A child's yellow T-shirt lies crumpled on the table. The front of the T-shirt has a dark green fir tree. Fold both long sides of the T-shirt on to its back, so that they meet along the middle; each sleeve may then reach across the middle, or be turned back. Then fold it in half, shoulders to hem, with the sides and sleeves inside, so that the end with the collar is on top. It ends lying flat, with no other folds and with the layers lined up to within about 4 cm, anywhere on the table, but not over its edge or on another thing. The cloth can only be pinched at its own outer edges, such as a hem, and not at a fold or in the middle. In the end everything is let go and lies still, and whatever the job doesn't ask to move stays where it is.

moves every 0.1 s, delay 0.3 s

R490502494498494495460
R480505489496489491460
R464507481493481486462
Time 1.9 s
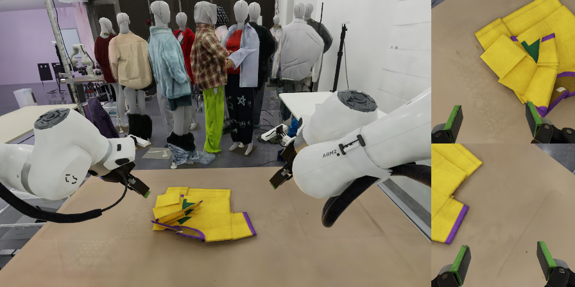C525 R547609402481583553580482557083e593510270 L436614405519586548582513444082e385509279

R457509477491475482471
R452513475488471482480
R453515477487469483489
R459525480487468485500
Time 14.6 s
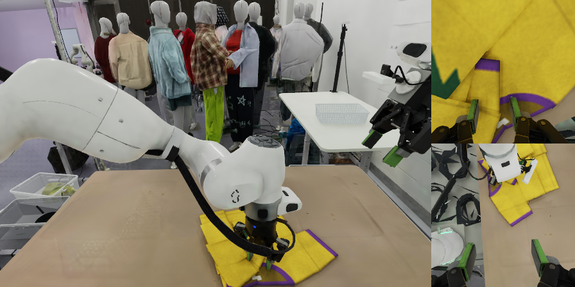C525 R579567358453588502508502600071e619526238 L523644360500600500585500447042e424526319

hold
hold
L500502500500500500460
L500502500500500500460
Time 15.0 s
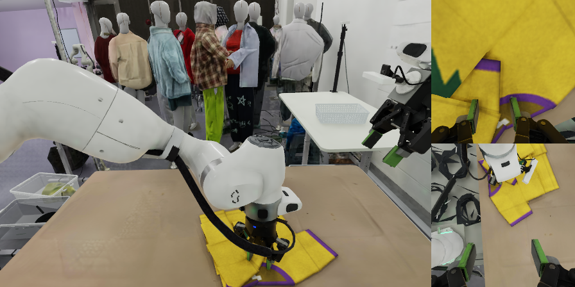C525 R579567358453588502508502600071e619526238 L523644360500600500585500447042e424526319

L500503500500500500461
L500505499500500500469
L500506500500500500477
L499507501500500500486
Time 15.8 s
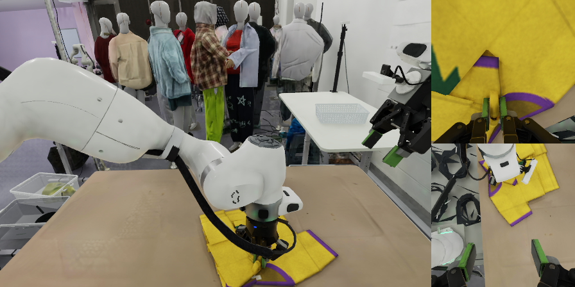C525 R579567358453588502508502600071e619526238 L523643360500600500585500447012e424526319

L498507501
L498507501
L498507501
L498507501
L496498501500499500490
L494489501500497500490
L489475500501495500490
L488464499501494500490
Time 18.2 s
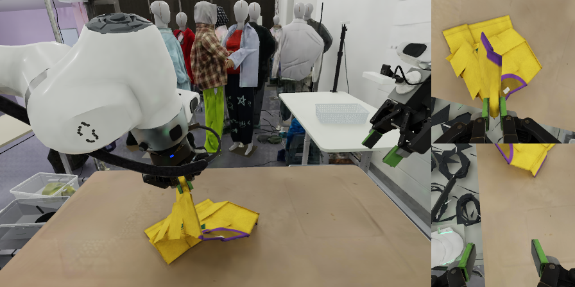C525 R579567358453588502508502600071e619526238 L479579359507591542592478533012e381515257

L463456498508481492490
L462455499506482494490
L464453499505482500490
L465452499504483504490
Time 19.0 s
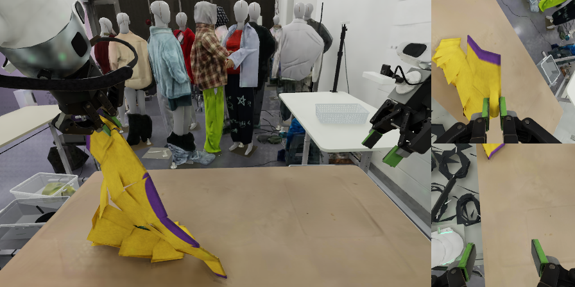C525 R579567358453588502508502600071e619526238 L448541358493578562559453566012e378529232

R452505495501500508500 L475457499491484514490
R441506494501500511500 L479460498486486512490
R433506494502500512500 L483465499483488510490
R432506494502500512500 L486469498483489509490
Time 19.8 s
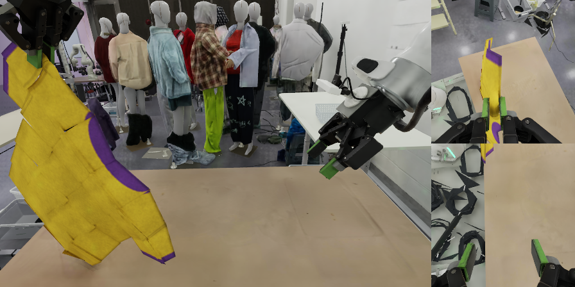C525 R544570355435576503506501600071e624528238 L427511356446579529537491592012e401515257

R435497503502500512500 L499494499497499501490
R439496503501500511500 L499496500
R455495503501500508500 L500498500
R467495503501500506500
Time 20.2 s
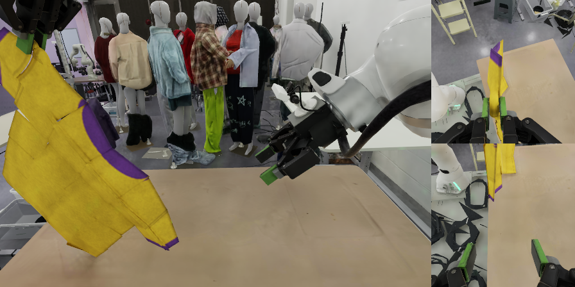C525 R516570353422563504505500600071e627524247 L425507356441579516532504595012e405512270

R487497502501500504500
R496498501
R502500501
hold
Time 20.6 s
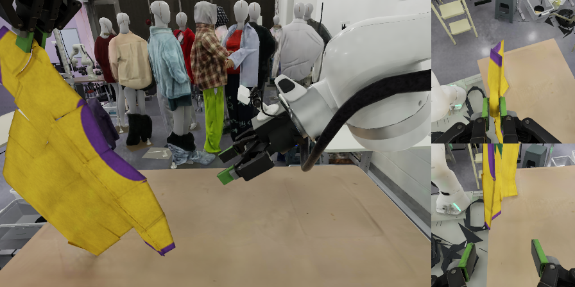C525 R499568354416555504505500600071e625519258 L425506356441579516532505595012e405512271

hold
hold
hold
hold
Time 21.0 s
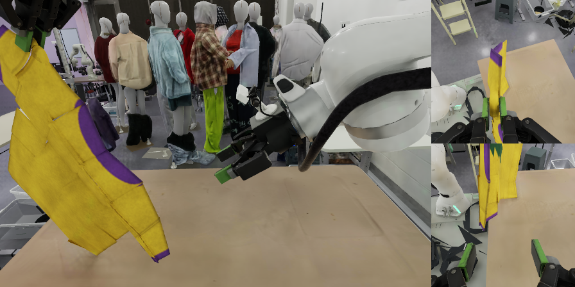C525 R498568354416553504505500600071e625519259 L425506356441579516531504595012e405512272

hold
hold
hold
hold
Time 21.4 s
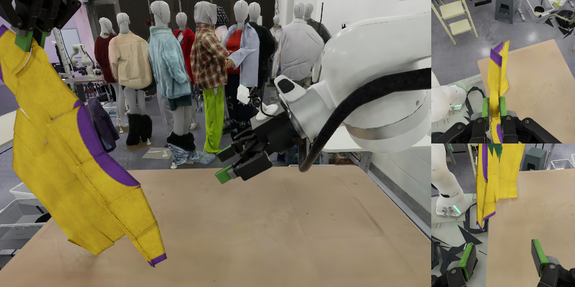C525 R498568354415553504505500600071e625519259 L425506356441579516532504595012e405512272

hold
hold
hold
hold
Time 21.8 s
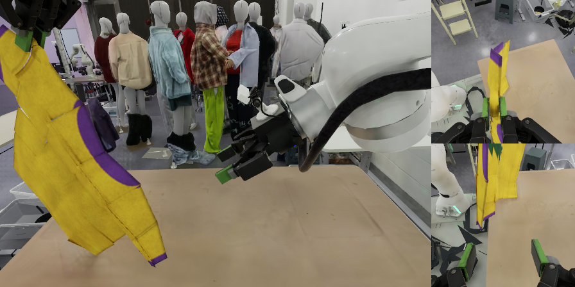C525 R498568354415553504505500600071e625519259 L425506356441579516532504595012e405512272

hold
hold
hold
hold
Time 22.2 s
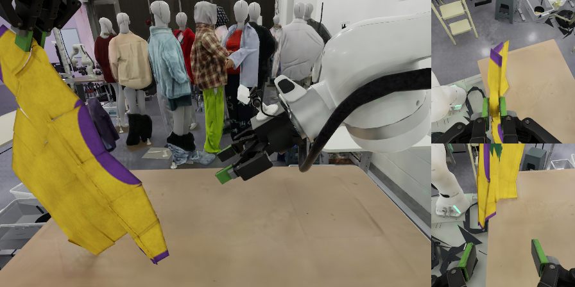C525 R498568354415553504505500600071e625519259 L425506356441579516532504595012e405512272

hold
hold
hold
hold
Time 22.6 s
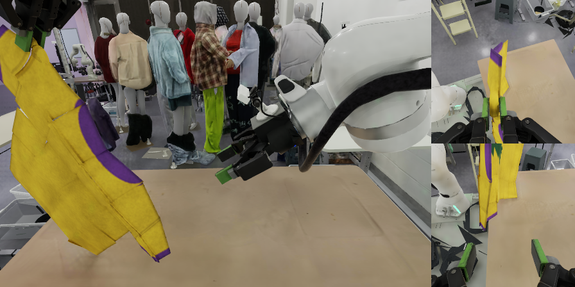C525 R498568354415553504505500600071e625519259 L425506356441579516532504595012e405512272

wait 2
R494507499496496499500
R487514499493491499500
R477524502488484501500
R471529503485480502500
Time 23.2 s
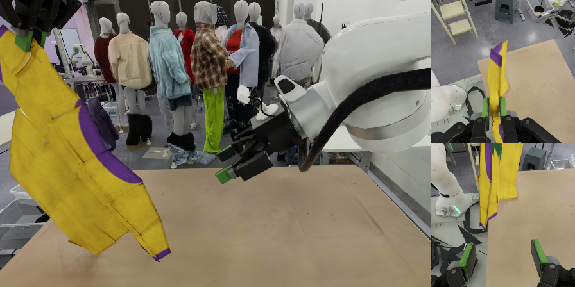C525 R498568354415553503504500600071e624518261 L425506356441579516532504595012e405512272

R469533503483479504494
R468531503483479505494
R465529497487483506492
R463528493490487505500
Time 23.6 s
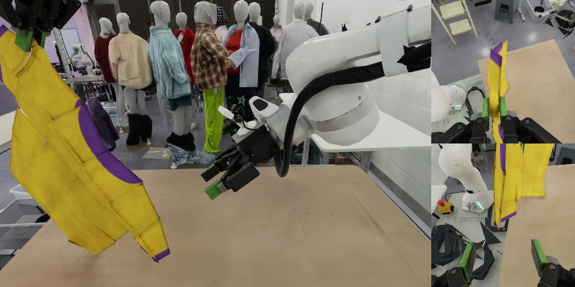C525 R489579352418550474481519596070e611512276 L425506356441579516532504595012e405512272

R469518488495494502500
R478511489
R491502495
R497501497
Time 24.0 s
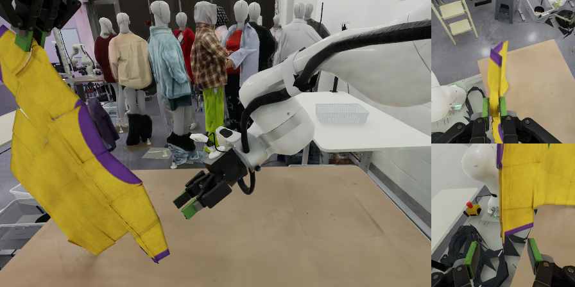C525 R475591349423537448458533585062e586510294 L425506356441579516532504595012e405512272

R501502501
hold
hold
hold
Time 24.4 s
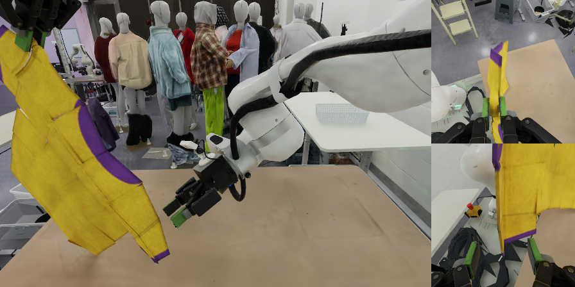C525 R471593347424537447458534584062e582511295 L425506356441579516532504595012e405512272

R494504494500500500493
R487506487500500500493
R483508485500500500490
R485507489
R493504497500501500460
R498502500500501500460
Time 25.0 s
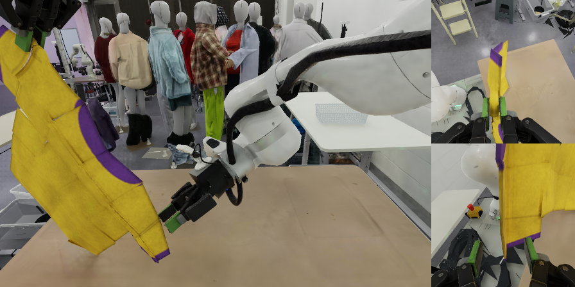C525 R468594343424537447458534584054e582511294 L425506356441579516532504595012e405512272

R500500501500500500460
R500499500500500500460
R500499500501500500468
R500500500501500500476
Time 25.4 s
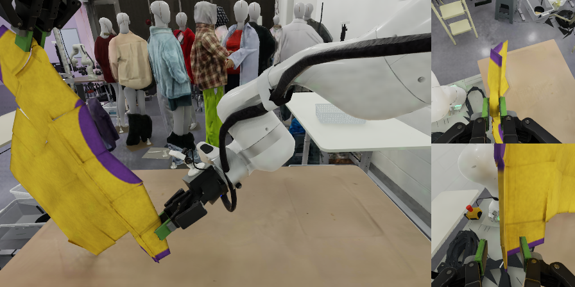C525 R466596342424537447458534584037e580511294 L425506356441579516532504595012e405512272

R500500500500500500485
R500501499500500500488
R500500500500500500488
R500500500500500500488
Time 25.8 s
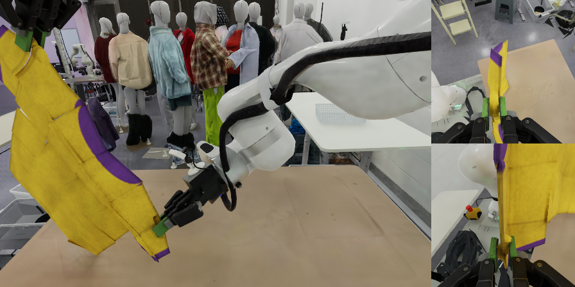C525 R466595342423537447458534584013e581511294 L425506356441579516532504595012e405512272

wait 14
R507494496501500497490 L500499497500499499490
R515488492502500495490 L500497494500498497490
R526478487504501492490 L501496490500498494490
R532475484504502490490 L501495489500498493490
R533473482505502488490 L501496487500498493490
R533472482505501487490 L502496485500498493490
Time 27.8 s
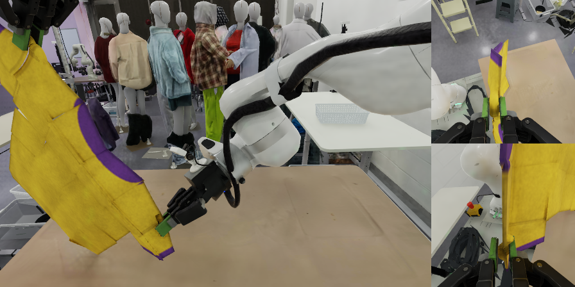C525 R469592340425542448460534585013e587510291 L425505354442580515530503595012e405512272

R533472484505502487490 L503497485499498492490
R533472484505502488490 L503497485499497492490
R533471484505502488490 L504499485499497492490
R533471485505502487490 L504499484500498493490
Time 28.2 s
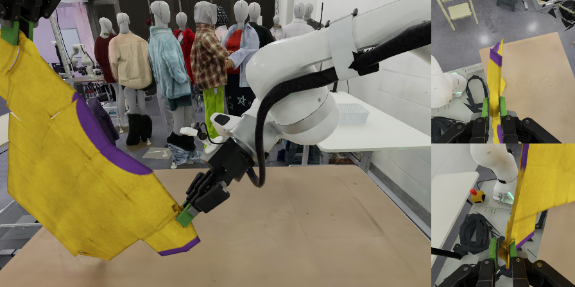C525 R483580333432557453467534588013e608511280 L426503349450586513527501596012e404512271

R533470487506502487490 L505502483500497492490
R534471488506502486490 L506506484499497492490
R536472490507503485490 L508513486499497490490
R537472492507503484490 L509517487499496490490
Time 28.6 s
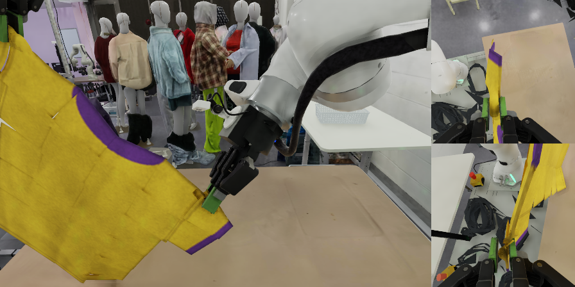C525 R496568327442571460476531592013e620515269 L427502343459591511523499597012e404512269

R538472493508504484490 L511522486499496489490
R538473495508504483490 L513526486499496489490
R536475497509504483490 L515530488499496489490
R535476499509504483490 L516532487499496489490
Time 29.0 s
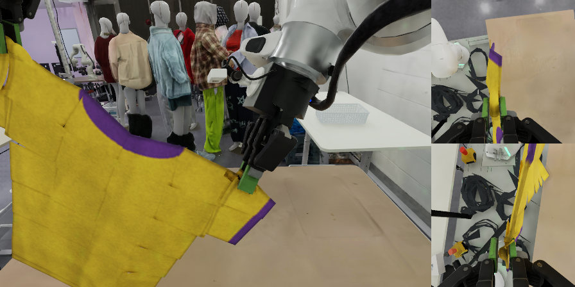C525 R511556323458586471486526596013e624518260 L431507336471595507518498598012e402514261

R532478501510505483490 L518535488498495489490
R530479501510505483490 L518537489498495488490
R522489501508504485490 L515540491499496490490
R516498502507503488490 L511541492499497492490
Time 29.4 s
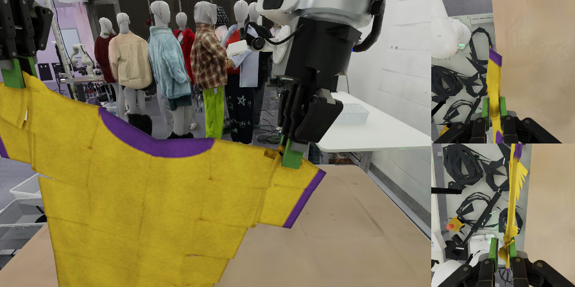C525 R526546322479597486497514599013e623519256 L437519331485599504511498599012e401518250

R508506504505502493490 L506534495499498494490
R504508502503501496490 L503525499500499496490
R502506501 L500511500
R501502501 L501504499
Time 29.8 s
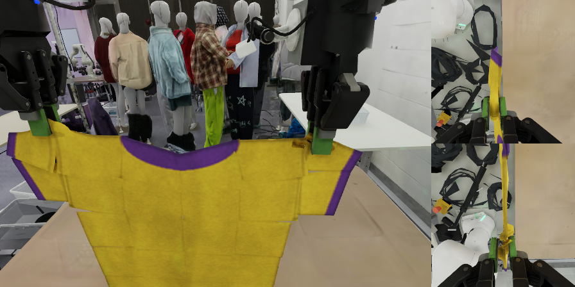C525 R534542322498600498504502600013e620518255 L442534327497600500506500600012e401524239

hold
hold
hold
hold
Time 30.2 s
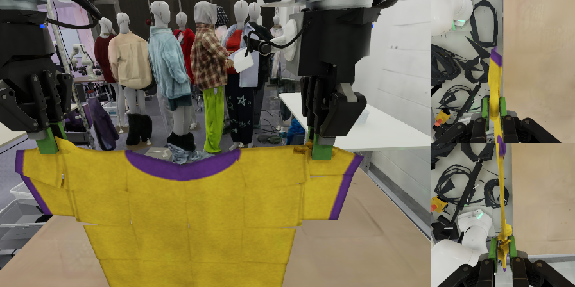C525 R535544322500600500504500600013e620518254 L443539327498600500505500600012e400527235

hold
hold
hold
R501500507 L500500508500500498490
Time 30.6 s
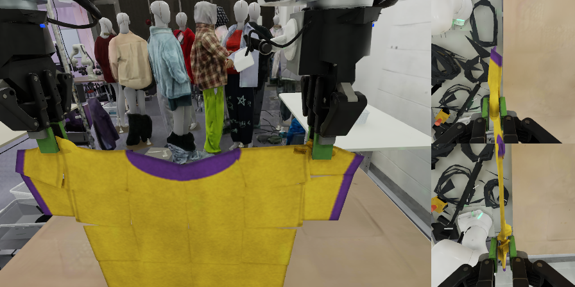C525 R535544322500600500505500600013e620518254 L443539327499600500505500600012e400527236

R501500515 L500500515
R501500524 L500500524
R500500528 L501499528
R500500532 L502499532
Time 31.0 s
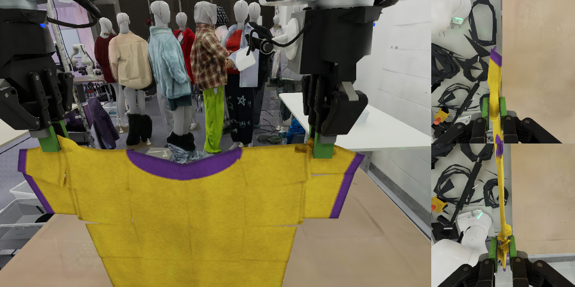C525 R535544324500600500505500600013e620518254 L443539329500600501505499600012e401526236

R501500534 L502500534
R501503538 L502502538
R501504539 L502503539
R501507541 L502506541
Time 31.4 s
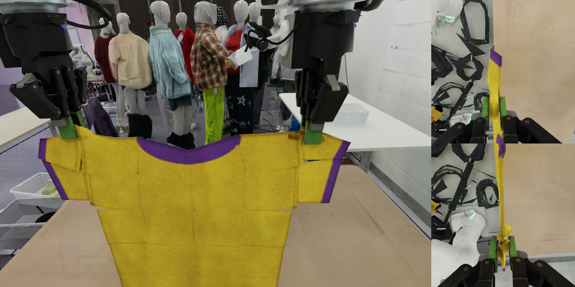C525 R536544336500600500505500600013e616515259 L443539340501600500505500600012e402522244

R501508541 L502508541
R501512542 L502511542
R501514542 L503513543
R501518542 L503517544
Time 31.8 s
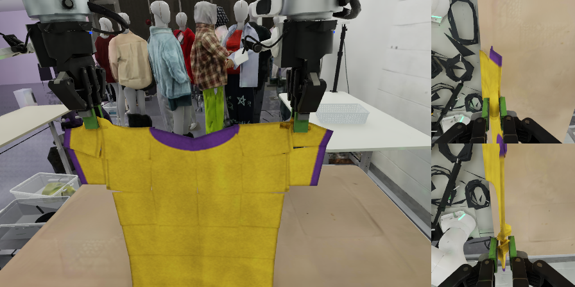C525 R537547352500600500505500600013e610512265 L444541357501600500505500600012e403516255

R501519543 L503519545
R501524544 L503523545
R501526544 L504526546
R501531544 L504530547
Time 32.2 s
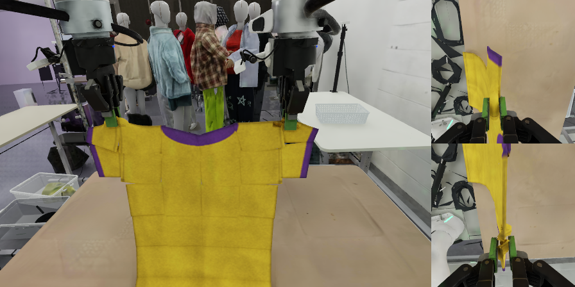C525 R538553369500600499505500600013e603510273 L445548375501600500505500600012e402512269

R501532545 L504532548
R501535547 L503535549
R500536547 L504537550
R500537548 L504538552
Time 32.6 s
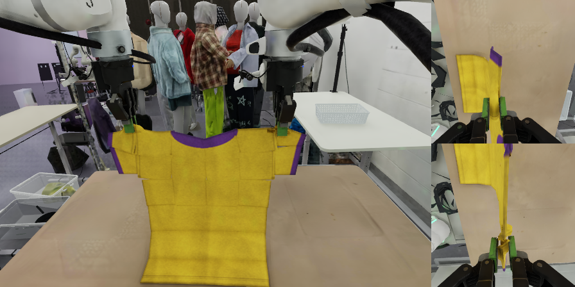C525 R539565387501600500505500600013e596509283 L446560394501600500505500600012e400510285

R500538550 L505539553
R501539551 L505539554
R501539551 L505540554
R501538550 L504539553
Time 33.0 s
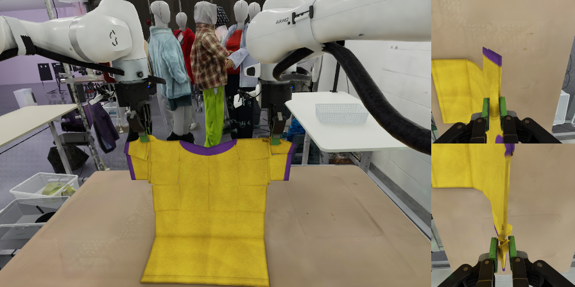C525 R540581407501600500505500600013e586511296 L447576415501600500505500600012e395513306

R501538550 L504540552
R500539546 L505540548
R500540544 L505541546
R499539537 L504542540
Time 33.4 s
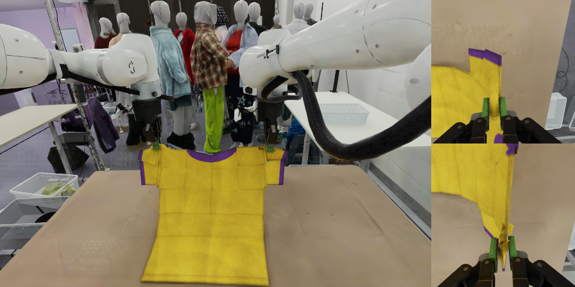C525 R541597427501600500505500600013e576518313 L448594436501600500505500600012e392523329

R499540534 L503542536
R499540526 L503543528
R499540523 L503542524
R499537517 L503540517
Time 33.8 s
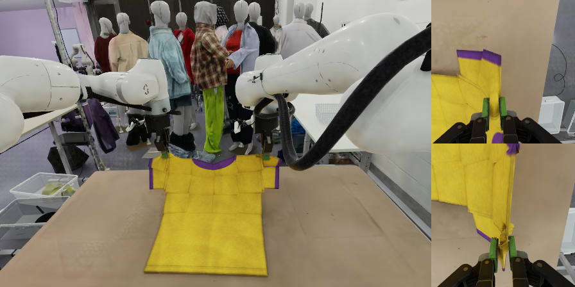C525 R542614444501600499505501600013e569529328 L449612454501600500505500600012e395538346

R499535514 L502538514
R499532509 L502534510
R499529507 L502531508
R498523504 L502524504
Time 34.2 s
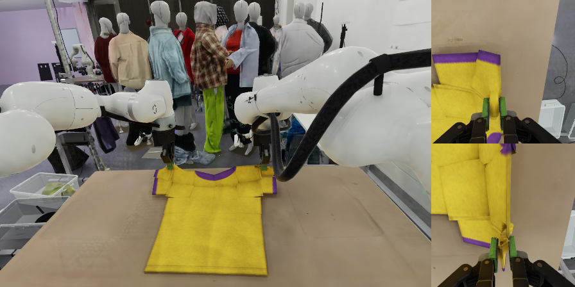C525 R542631452501600499505501600013e567538337 L450630462501600500505500600012e398550354

R498520501 L501519502
R499519499499500500530 L500509501500500500531
R499517498499500500530 L501503501500500500531
R500515497499500500530 L502500501500500500530
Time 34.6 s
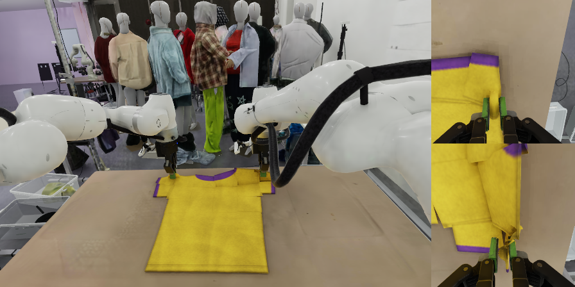C525 R542638455501600500505500600013e566543340 L450642465501600500505500600012e399555357

R499503502501500501522 L502500500500500500521
R499497499500500501513 L502501499500500500513
R499501498499500500505 L501501499500500500505
R499502500
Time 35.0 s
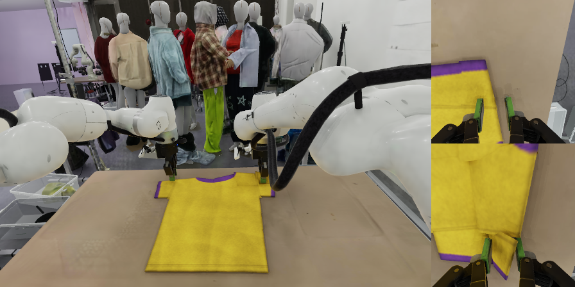C525 R542643455501600500504500600033e565544341 L450643465501600500505500600033e399556357

hold
hold
hold
hold
